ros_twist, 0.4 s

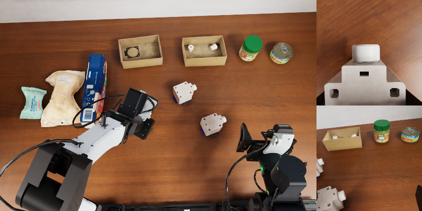R 225 -255 167, 95 -2 -32, -5 -99 -9, 97. L 296 93 37, 30 -20 -93, -53 -85 1, 54. Camera 19 37 900, 36 0 -93, -3 -100 -1

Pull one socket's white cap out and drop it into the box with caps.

right_twist: {linear: {x: 0.000, y: 0.000, z: 0.000}, angular: {x: 0.00, y: 0.00, z: 0.00}}
right_gripper: {position: 0.097}
left_twist: {linear: {x: -0.002, y: 0.000, z: 0.002}, angular: {x: 0.00, y: -0.01, z: 0.69}}
left_gripper: {position: 0.041}
